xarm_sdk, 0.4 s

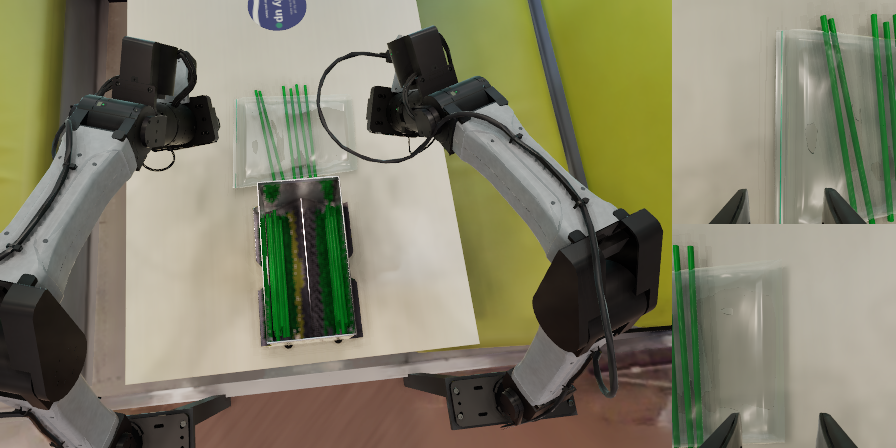R 467 -138 134, 47 21 -86, -5 -96 -27, 31. L 473 147 132, 44 -26 -86, -3 -96 27, 30. Camera 89 10 826, 27 -8 -96, -11 -99 5
right.set_servo_cartesian([467.0, -138.5, 133.8, -162.7, -26.0, -11.0])
right.set_gripper_position(268)
left.set_servo_cartesian([473.0, 146.7, 132.1, 162.3, -25.5, 6.0])
left.set_gripper_position(263)

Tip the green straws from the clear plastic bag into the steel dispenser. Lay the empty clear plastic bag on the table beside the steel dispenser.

right.set_servo_cartesian([487.9, -113.1, 103.4, -160.6, -26.5, -11.9])
right.set_gripper_position(264)
left.set_servo_cartesian([495.9, 125.1, 105.0, 160.0, -26.6, 6.9])
left.set_gripper_position(257)
